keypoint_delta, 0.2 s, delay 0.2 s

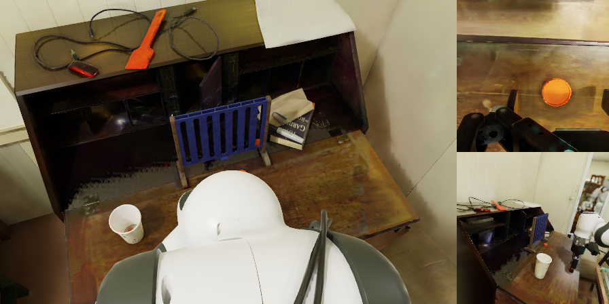R -53 901 291, 0 100 0, -94 0 -34, 88. Camera 908, 0 81 59, 100 0 0

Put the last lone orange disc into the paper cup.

R500500500496501500504501503
